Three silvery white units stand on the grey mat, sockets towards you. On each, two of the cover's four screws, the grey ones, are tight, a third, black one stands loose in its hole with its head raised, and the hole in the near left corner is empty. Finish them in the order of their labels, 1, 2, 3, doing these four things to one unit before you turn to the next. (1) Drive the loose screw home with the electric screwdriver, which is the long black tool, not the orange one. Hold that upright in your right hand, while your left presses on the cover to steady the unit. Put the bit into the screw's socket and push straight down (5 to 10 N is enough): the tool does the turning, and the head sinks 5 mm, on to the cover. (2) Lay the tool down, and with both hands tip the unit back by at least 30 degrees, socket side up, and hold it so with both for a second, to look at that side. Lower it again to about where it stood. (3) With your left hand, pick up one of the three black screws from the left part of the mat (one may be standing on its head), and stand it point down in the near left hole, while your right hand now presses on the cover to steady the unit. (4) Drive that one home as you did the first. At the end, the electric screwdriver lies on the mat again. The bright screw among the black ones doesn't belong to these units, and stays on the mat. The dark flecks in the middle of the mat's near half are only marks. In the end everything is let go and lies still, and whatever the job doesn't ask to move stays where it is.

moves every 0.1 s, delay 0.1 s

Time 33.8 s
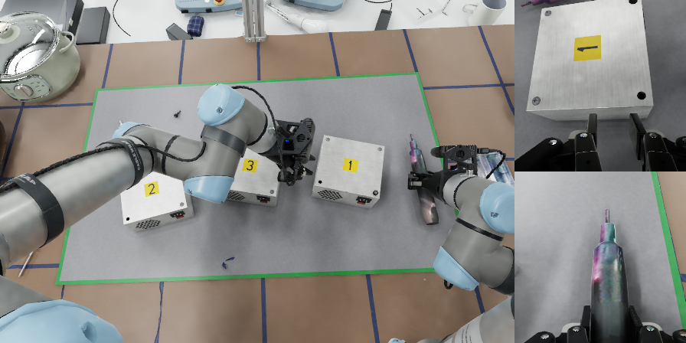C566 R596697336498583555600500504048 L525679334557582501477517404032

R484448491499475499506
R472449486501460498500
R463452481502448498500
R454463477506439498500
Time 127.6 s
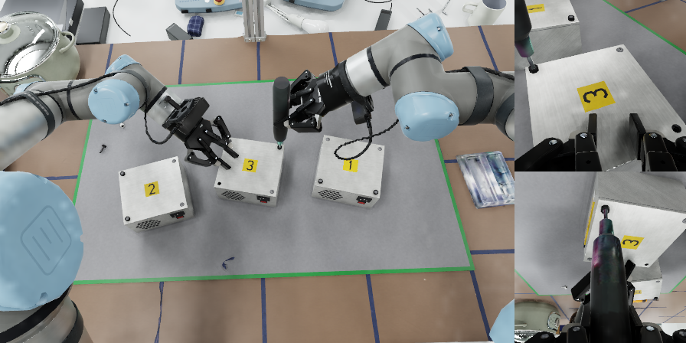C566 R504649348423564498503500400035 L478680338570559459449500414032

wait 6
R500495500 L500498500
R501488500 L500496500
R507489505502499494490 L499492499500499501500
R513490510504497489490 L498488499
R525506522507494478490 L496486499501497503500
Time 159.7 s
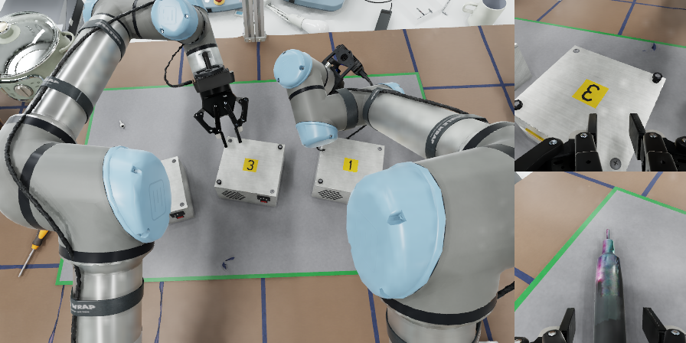C566 R556690391554577534553500416063 L478676347527559424406500467032

R499504500 L501502500
R499503500
R499502500
hold
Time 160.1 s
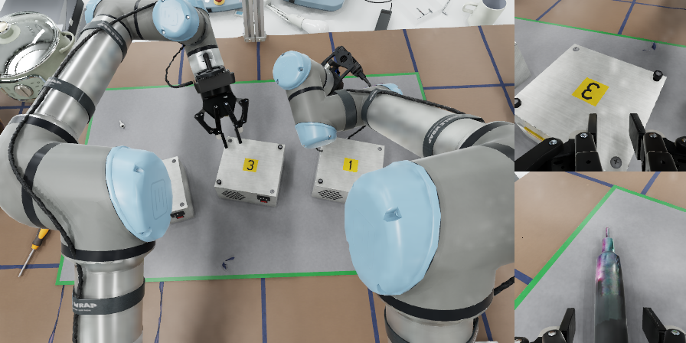C566 R556691392555577534553500415063 L479677348527559424406500467032

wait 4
R502505499 L500502500
R503510499 L500505500
R504517499 L500508500
R504522499 L500510500
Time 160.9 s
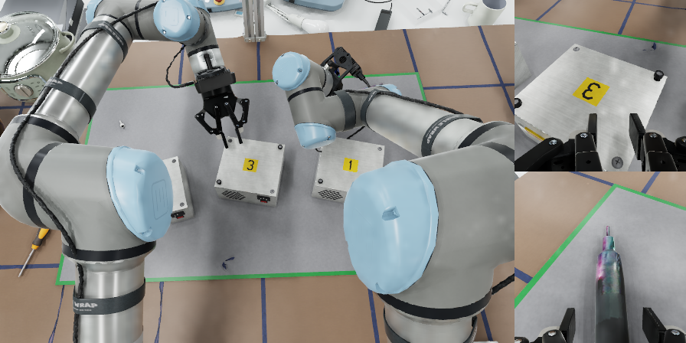C566 R556693392555576534553500415063 L479677348527559424406500467032

R504523500 L500510500
R502523500 L500509500
R502518500 L500507500
R501512500 L500505500
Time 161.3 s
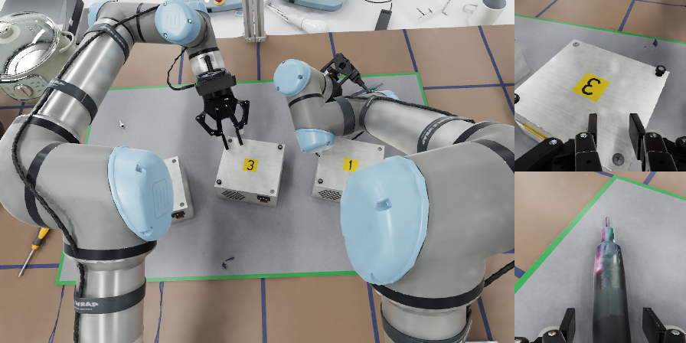C566 R556697392555576534553500415063 L479679348527559424406500467032

R501508499 L500503499
R501504499 L500502499
R501502499
R501502499
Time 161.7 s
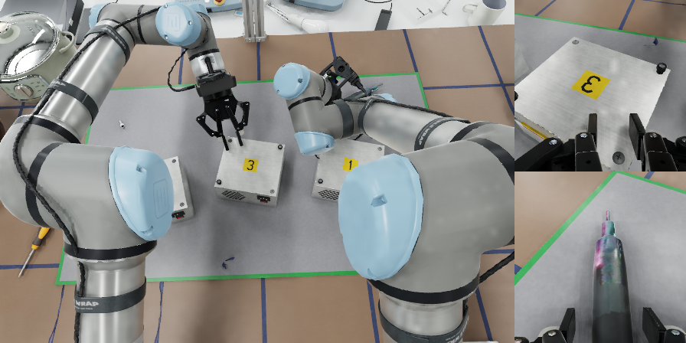C566 R556699392555576534553500415063 L479680348527559424406500467032

hold
hold
hold
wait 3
R500499501500500500460
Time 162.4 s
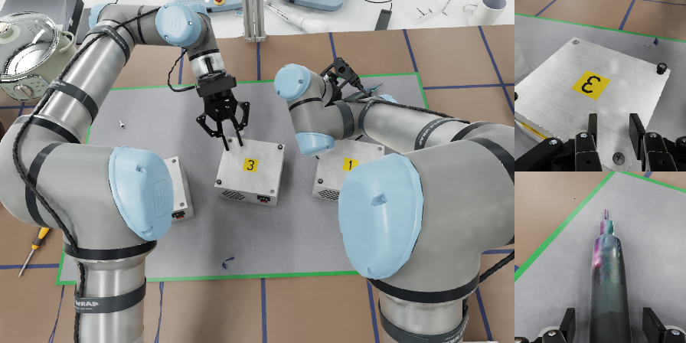C566 R557700391555577534553500415063 L479680348527559424406500467032

R500499501500500500460
R500498501500500500460
R500497501
R498484499500500501460
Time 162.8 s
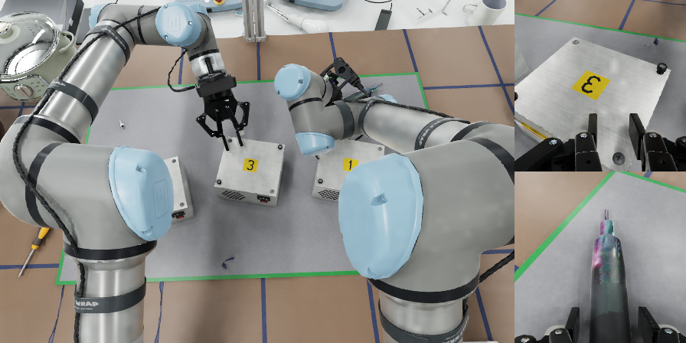C566 R557700391555577534553500415049 L479680348527559424406500467032

R497472498500500502460
R487449491498502507465
R477429483497503511465
R467413475495505516465
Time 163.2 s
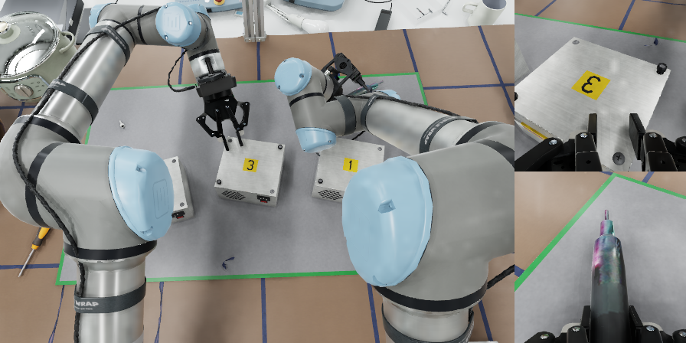C566 R556695391553578533552500415035 L479680348527559424406500467032

R459402469495505520490
R453395465494506523490
R450392461494507525490
R444395457493508527490
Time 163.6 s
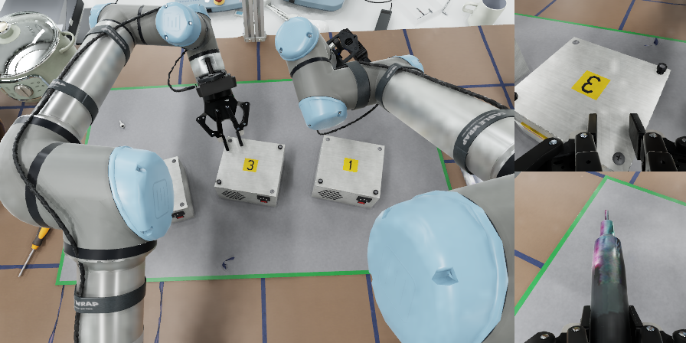C566 R545670383540588526548505412035 L479680348527559424406500467032

R439398453492508530490
R430410446490509534490
R422420440489510538490
R413440433488511542490
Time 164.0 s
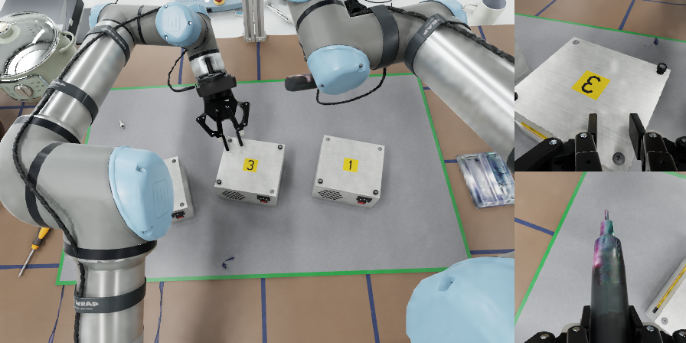C566 R533650373521596518541509409035 L479680348527559424406500467032

R407456429487512545490
R403471426486513547490
R401482424485513549490
R400488423485514549490
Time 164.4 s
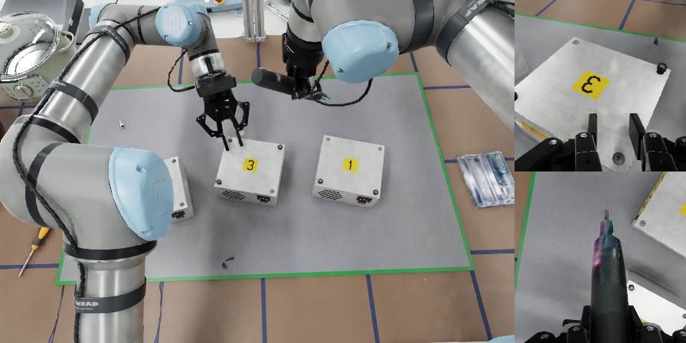C566 R508639355481598506526511404035 L479680348527559424406500467032

R399490424485514550490
R406492428486513547490
R412492432487511544490
R426496442489509537490
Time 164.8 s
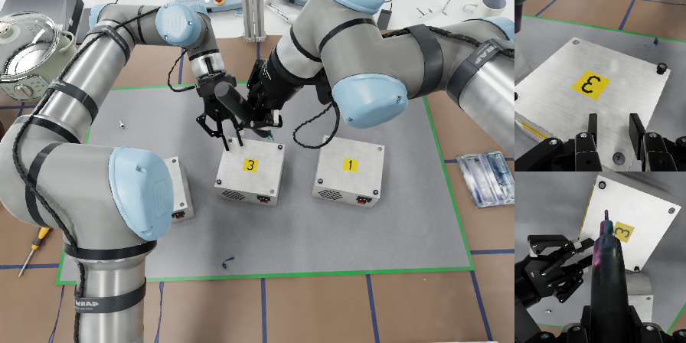C566 R487638339448585500512507401035 L479680348527559424406500467032

R439500452491507531490
R458507466493505521490
R473514477496503514490
R485513486498502508490
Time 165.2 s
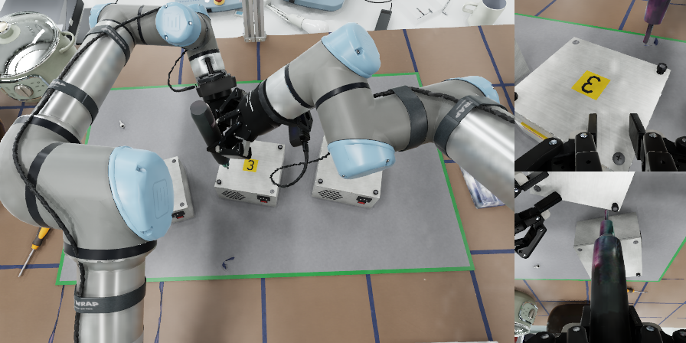C566 R471638327427568498504502400035 L479680348527559424406500467032

R492511492499501504490
R496506496
R498502498
R498501498
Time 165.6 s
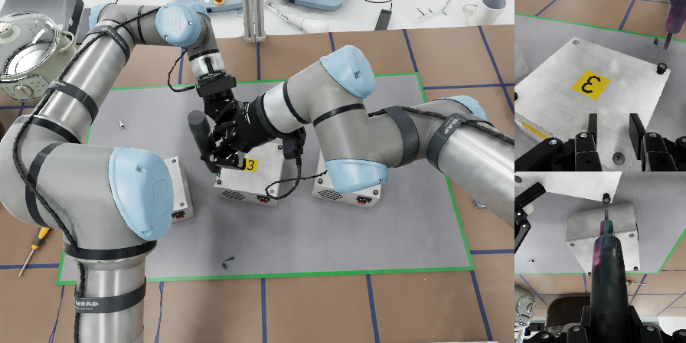C566 R469641325424564498503500400035 L479680348527559424406500467032

R499500499
hold
hold
hold
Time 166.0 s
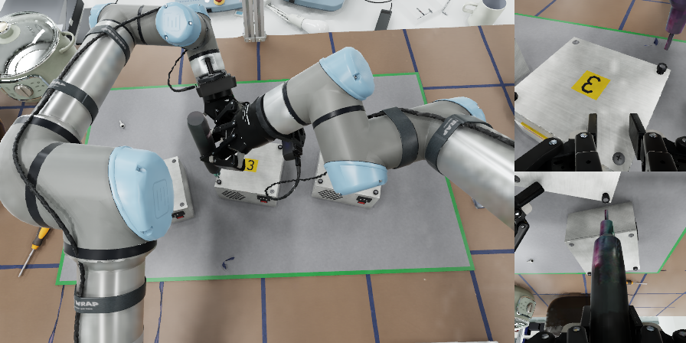C566 R469641325423564498503500400035 L479680348527559424406500467032

R499504500
R498509500
R498512500
R499515500
R499514500
R500513500
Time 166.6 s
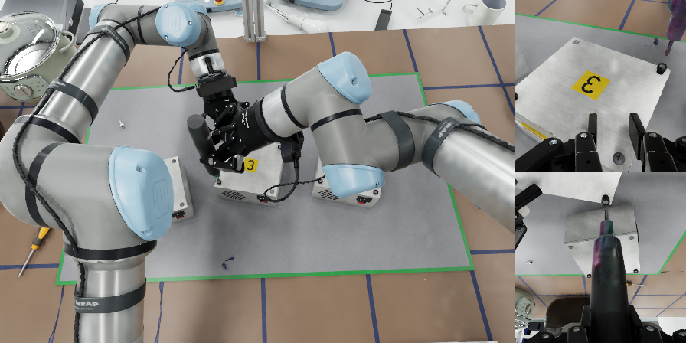C566 R468644325423564498503500400035 L479680348527559424406500467032

R500510500
R501506500
R501504501
R501502501
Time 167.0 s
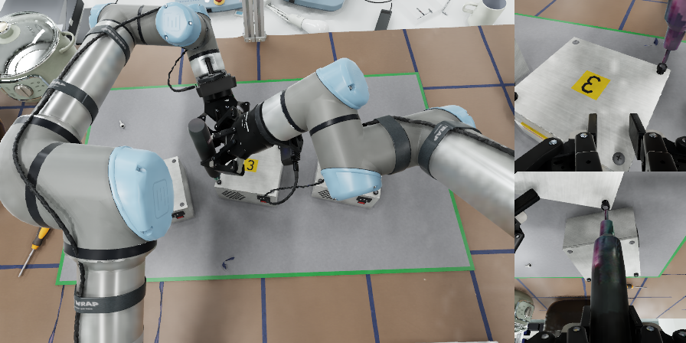C566 R468646325423564498503500400035 L479680348527559424406500467032

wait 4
R500501501
R500502500
R500503500
R500503500
R500504500
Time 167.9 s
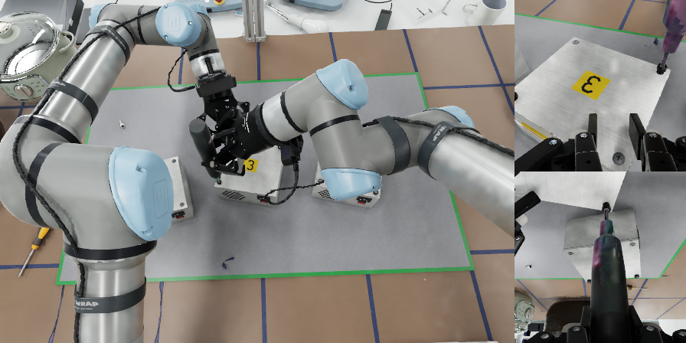C566 R468647325423564498503500400035 L479680348527559424406500467032

R500503500
R500504500
R499504500
R499504499
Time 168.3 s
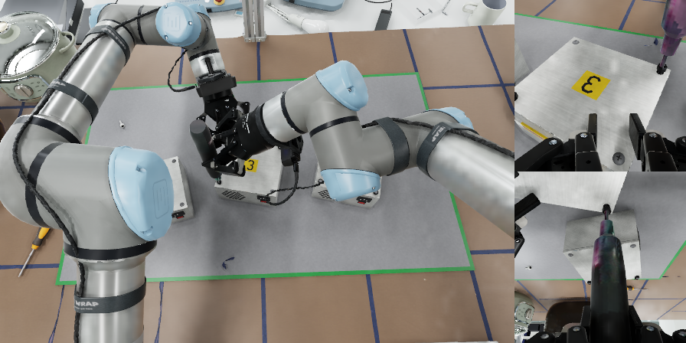C566 R468648325423564498503500400035 L479680348527559424406500467032

R499504499
R500504499
R500504499
R500504499
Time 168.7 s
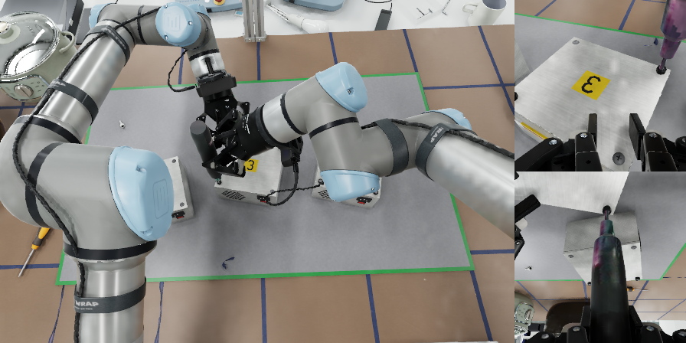C566 R468649325423564498503501400035 L479680348527559424406500467032

R500503499
R499502499
R500502499
R500502499
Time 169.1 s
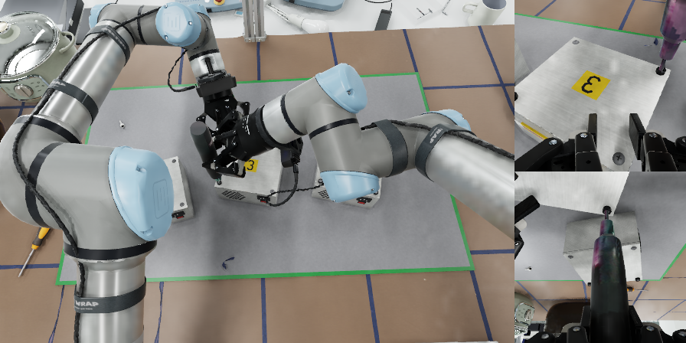C566 R468649325423564498503501400035 L479680348527559424406500467032

R500500500
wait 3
R501492501 L500498500
R502484501500500499490 L500495500
R512480509502498494490 L498490500
R522477517504497489490 L497484499
R542482533508494478490 L492480498
